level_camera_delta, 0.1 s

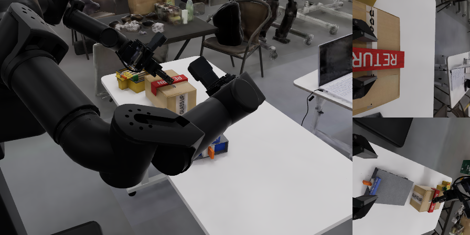R 75 528 792, -29 71 64, 75 -24 61, 68. L -41 633 1236, 62 71 34, 48 0 -88, 65. Camera 761, 0 56 83, 100 0 0

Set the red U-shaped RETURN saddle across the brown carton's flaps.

R500500500500500500499 L498499500500500500502
